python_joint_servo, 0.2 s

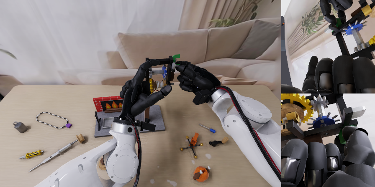R joints -75 -57 69 -92 50 7 2, 574 -131 338, 34 70 63, -83 -10 55, 8, tips -2 -142 196, 12 -155 195, -4 -123 119, -5 -129 104, 21 -117 97. L joints 65 -70 -26 -90 11 -4 56, 470 -69 363, 15 -87 46, 92 29 25, 67, tips -42 116 205, -17 195 203, -4 127 108, 4 136 94, 15 128 80. Camera 161 -10 622, 70 1 -72, 0 -100 -1
right.servo_j([-1.310, -0.986, 1.210, -1.610, 0.879, 0.121, 0.027])
right.gripper.move(0.008)
right.move_thumb(-0.002, -0.142, 0.196)
right.move_index(0.012, -0.155, 0.195)
right.move_middle(-0.004, -0.123, 0.119)
right.move_ring(-0.005, -0.129, 0.104)
right.move_little(0.021, -0.117, 0.097)
left.servo_j([1.136, -1.228, -0.462, -1.569, 0.195, -0.071, 0.985])
left.gripper.move(0.067)
left.move_thumb(-0.042, 0.116, 0.205)
left.move_index(-0.017, 0.195, 0.203)
left.move_middle(-0.004, 0.127, 0.108)
left.move_ring(0.004, 0.136, 0.094)
left.move_little(0.015, 0.128, 0.080)

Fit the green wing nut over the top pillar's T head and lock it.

right.servo_j([-1.313, -0.951, 1.241, -1.712, 0.972, 0.334, -0.075])
right.gripper.move(0.000)
right.move_index(0.012, -0.156, 0.195)
right.move_little(0.021, -0.117, 0.096)
left.gripper.move(0.070)
left.move_thumb(-0.042, 0.116, 0.206)
left.move_index(-0.016, 0.195, 0.203)
